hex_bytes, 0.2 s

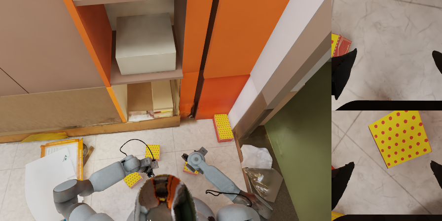R 136 1351 332, 0 98 20, 75 13 -65, 92. L -94 1403 297, 44 90 7, 23 -4 -97, 92. Camera 1541, -2 88 48, 100 2 0

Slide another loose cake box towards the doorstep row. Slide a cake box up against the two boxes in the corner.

7417659B77F885998E0005877B16EC78579592D000
